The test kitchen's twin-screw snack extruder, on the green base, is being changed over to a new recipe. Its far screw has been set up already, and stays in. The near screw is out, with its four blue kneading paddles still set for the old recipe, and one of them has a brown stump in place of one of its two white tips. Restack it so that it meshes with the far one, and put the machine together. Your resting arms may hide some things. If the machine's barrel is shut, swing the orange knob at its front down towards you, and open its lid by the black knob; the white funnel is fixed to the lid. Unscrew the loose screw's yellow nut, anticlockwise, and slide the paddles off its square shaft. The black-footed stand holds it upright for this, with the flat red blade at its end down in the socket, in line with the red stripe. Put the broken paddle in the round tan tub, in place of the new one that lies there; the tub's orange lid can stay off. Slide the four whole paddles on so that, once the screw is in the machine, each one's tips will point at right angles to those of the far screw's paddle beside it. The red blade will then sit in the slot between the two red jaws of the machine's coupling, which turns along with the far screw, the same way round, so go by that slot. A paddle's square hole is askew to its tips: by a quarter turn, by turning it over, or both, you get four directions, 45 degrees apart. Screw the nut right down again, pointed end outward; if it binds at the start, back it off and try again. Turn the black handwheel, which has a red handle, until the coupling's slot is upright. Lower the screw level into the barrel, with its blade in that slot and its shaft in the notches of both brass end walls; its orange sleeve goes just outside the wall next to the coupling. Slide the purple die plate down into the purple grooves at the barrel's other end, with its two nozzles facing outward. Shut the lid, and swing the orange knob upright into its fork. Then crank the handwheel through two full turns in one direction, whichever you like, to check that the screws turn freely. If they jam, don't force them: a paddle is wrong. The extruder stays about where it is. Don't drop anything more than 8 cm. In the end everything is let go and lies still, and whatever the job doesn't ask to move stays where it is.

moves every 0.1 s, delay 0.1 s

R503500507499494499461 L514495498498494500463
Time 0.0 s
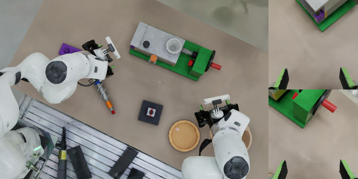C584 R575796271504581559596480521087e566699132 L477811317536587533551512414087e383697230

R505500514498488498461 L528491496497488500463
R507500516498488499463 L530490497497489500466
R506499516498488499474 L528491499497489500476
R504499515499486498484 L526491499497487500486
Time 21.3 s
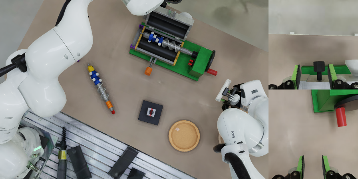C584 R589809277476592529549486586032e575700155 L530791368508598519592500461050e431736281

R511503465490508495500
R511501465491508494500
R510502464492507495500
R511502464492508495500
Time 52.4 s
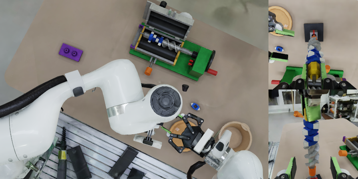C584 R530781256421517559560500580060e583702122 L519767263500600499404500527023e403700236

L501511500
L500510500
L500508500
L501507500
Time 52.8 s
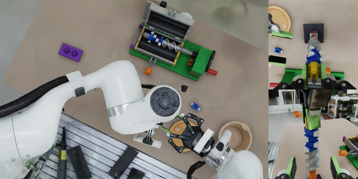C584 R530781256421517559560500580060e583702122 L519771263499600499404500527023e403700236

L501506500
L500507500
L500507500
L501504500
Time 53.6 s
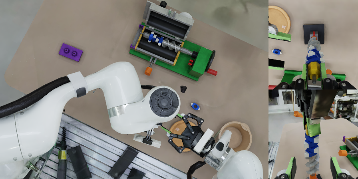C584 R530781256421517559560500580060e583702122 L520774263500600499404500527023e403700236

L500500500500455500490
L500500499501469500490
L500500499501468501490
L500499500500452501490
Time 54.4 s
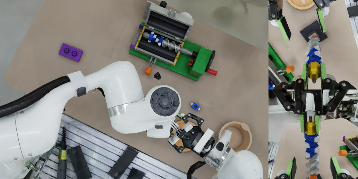C584 R530781256421517559560500580060e583702122 L520774263500600499431499428023e403700236

L500499500501448501490
L500500499501467501490
L501499499501466500490
L500499499500452500490
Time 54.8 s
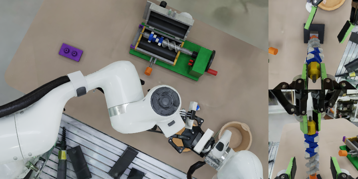C584 R530781256421517559560500580060e583702122 L519774263500600500486500401023e403700236

L500499500500449500490
L500500500500469500490
L499500499500467501490
L499499499500452501490
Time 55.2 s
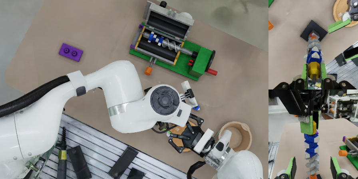C584 R530781256421517559560500580060e583702122 L520773263500600500545500411023e403700236

L499499499500448501490
L500499499500468500490
L500499500500467500490
L500499500501452500490
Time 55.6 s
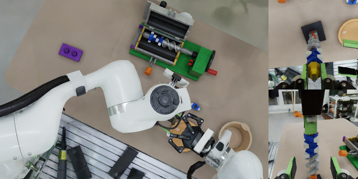C584 R530781256421517559560500580060e583702122 L520773263500600499589500453023e403700236

L500499500501448500490
L500500499501467500490
L500500499500466500490
L500500500500452500490
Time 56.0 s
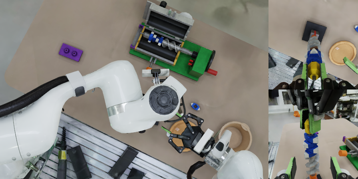C584 R530781256421517559560500580060e583702122 L520773263500600499599500514023e403700236

L500500500500449501490
L500501499501469501490
L500501499501467501490
L500500499500454500490
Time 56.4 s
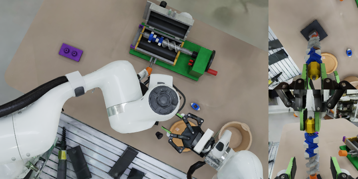C584 R530781256421517559560500580060e583702122 L520772263500600499573501568023e403700236

L500500500500468500490
L500500500500468500490
L499501500500453501490
L499490499501469501490
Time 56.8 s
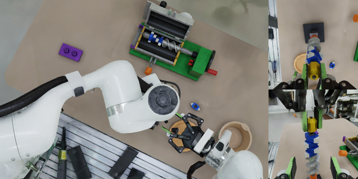C584 R530781256421517559560500580060e583702122 L520772263500600499524501597023e402700235

L499479499501491500490
L499471500
L498473500
L499487500
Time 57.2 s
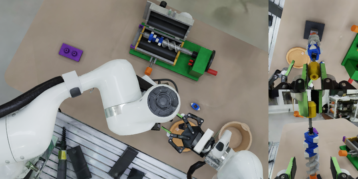C584 R530781256421517559560500580060e583702122 L520763263501600500506500600023e402700235

L500497500
L501504500
L501503500
hold
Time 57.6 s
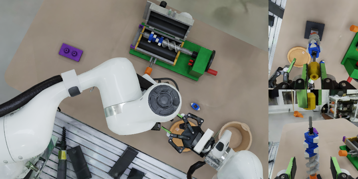C584 R530781256421517559560500580060e583702122 L520761263500600500506500600023e402700235

hold
R498497501496503498500 L486499505500499501490
R496495501492507495500 L472497509500497500490
R493491500490508494500 L464495511500496500490
R494491499491508495500 L464495510500496499490
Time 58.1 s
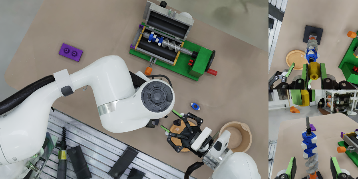C584 R529780257425525562564504576060e583703119 L513760265499600500503500600023e398699233

R497495500491508495500 L467498510500497500490
R496495500490507495500 L468498511499497500490
R495492499491508495500 L467496510500497500490
R496492500491509495500 L466497509500496500490
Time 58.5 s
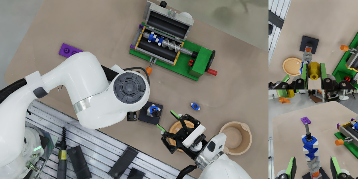C584 R527778257434538565573509568060e582704114 L499758270500600500497500600023e388698225

R496494500491509495500 L466497510500496500490e483502476
R495493500491508494500 L466497511499497500490e485504474
R497493500491509494500 L466497511500497500490
R497493499492509495500 L468497509500497500490
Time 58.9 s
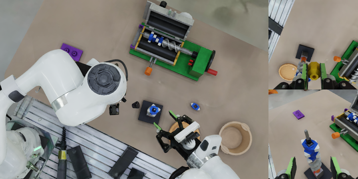C584 R525775257446551567581511557060e579704112 L486757274500600500492500600023e380699217

R497493499492509495500 L467497509500497500490
R499494499492510495500 L466496510499496500490
R498494499492510494500 L467497510500496500490e491507478
R497493500493510494500 L467497510500497500490e493508476
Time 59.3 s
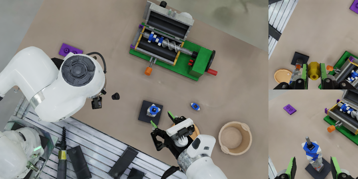C584 R524773257458562567589511545060e569705108 L472755279500600500486500599023e374701211

R497493500492511495500 L466497509500497500490
R497493500493511495500 L467496509499497500490
R498493500493510494500 L467496510500496499490
R498493500493511494500 L466497511500496500490
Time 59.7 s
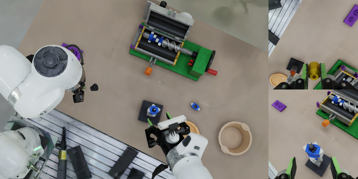C584 R522770258472571565595509531060e555708104 L459753283500600499480501598023e371703203

R498494500493511494500 L466497510500497500490
R498493500494511494500 L466497510500497500490e498507485
R498494500494511494500 L468496510500497500490e500506486
R499494500495511494500 L469497509500497501490
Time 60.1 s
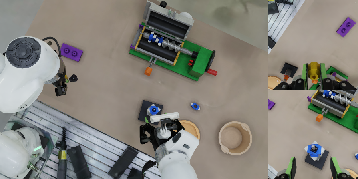C584 R520768257486578561599504516060e544712103 L446751287501600500475500597023e368706199

R500496501497507496500 L481498505
R502498500499503498500 L485499505500499500490
R503500499 L485499504500498500490
R502500499 L482498505
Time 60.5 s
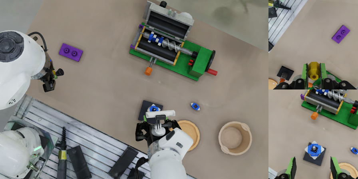C584 R519767258494581558600501509060e538714103 L438750290500600500472500596023e368707196

L486499503
L490500503500499501490
L491500502
L491499502
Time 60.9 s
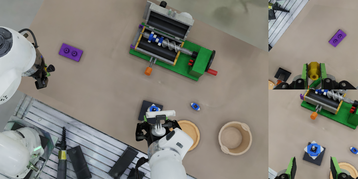C584 R520767258495581558600501508060e538714103 L433750292500600500470500595023e367708195

L491499501500499500490
L491499502
L493500501
L496500501
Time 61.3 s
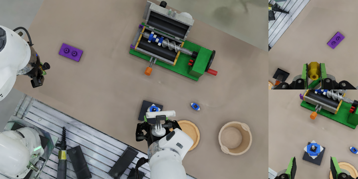C584 R520767257495581558600500508060e538714103 L430749293500600500468500595023e367708195

L497500500
L498500500
hold
hold
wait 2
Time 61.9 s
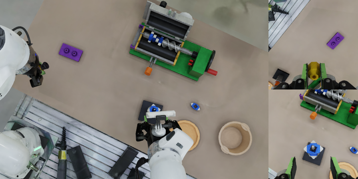C584 R520767257495581558600500508060e538714103 L429749293500600500469500595023e367708195

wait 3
R499508507
R499514513
R499514514
R499510512
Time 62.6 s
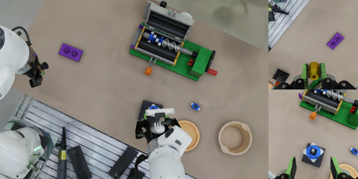C584 R520770260496581558600500508060e538713106 L429749293500600500469500595023e367708194

R497507508
R497508508
R500506507
R499505506
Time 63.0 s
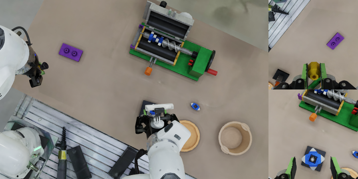C584 R520774263495581558600500508060e538711110 L429749293500600500469500595023e367708194

R498505505
R498506506
R499506506
R499505505
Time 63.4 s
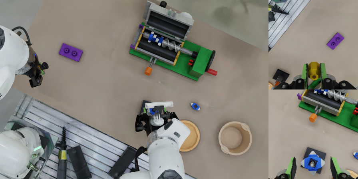C584 R519776265495581558600500508060e538710112 L429749293500600500469500595023e367708194

R499502503500501500460
R499500502500501500460
R499500501500500500460
R500500500500500500460
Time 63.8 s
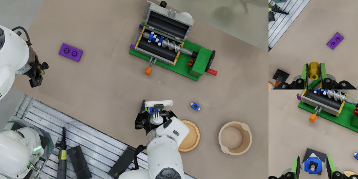C584 R519777266496581559600500507045e538709114 L429749293500600500469500595023e367708194

R500500500500500500460
R500500500500499500460
R500500500500499500460
R499490500
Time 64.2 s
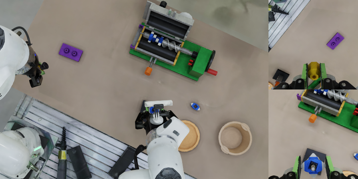C584 R519777266496581559600500507043e538709113 L429749293500600500469500595023e367708194

R499479501
R500466500
R501461499
R511470502499499500490
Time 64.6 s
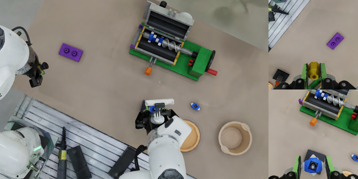C584 R519767266495581559600500508043e538709113 L429749293500600500469500595023e367708194

R523480506499497500490
R532501510499494500490
R529513511500493500490
R526519509500494500490
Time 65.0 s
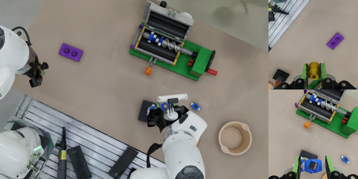C584 R529762268493582557599500513043e541708114 L429749293500600500469500595023e367708194

R522523507500494500490
R517527505500494501490
R514532506501494501490
R512534505501494500490
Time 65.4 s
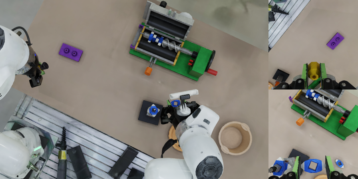C584 R538773271488582556598500521043e547704120 L429749293500600500469500595023e367708194

R508533504501493500490
R507534504501493501490
R505520503501497501490
R503520502500497500490
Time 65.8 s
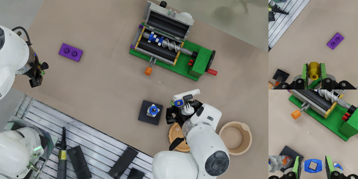C584 R542786272483582555596500529043e554701127 L429749293500600500469500595023e367708194

R501524501501495500490
R505537502501494501490
R506524504501496500490
R501520503500496500490
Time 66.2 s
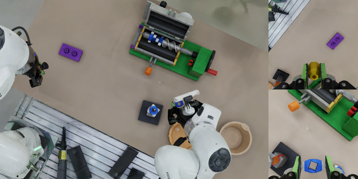C584 R543798273480582554594500535043e558699135 L429749293500600500469500595023e367708194

R498523501501495500490
R502538501501494501490
R504524503501497500490
R501519503501497501490
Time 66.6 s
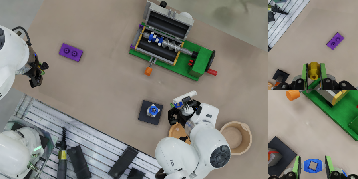C584 R544809273476582552591500541043e562699144 L429749293500600500469500595023e367708194

R499521501501495500490
R501533500501495500490
R502524504501497500490
R499514504
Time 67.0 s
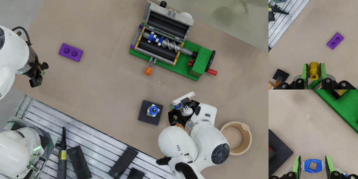C584 R544820273473582551588500547043e563699153 L429749293500600500469500595023e367708194

R500512501
R500515501500499500490
R500512502
R500508502
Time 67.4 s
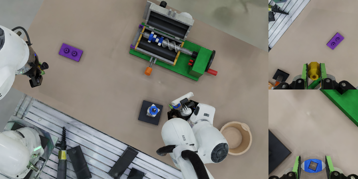C584 R544825273472581551588501548043e563700159 L429749293500600500469500595023e367708194

R500506501
R500507501
R501507502
R501507502
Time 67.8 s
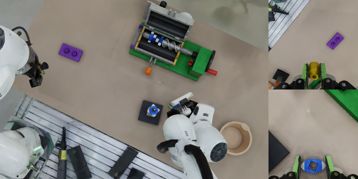C584 R544828273471581551588501548043e563701162 L429749293500600500469500595023e367708194

R501505502
R500502501
hold
hold
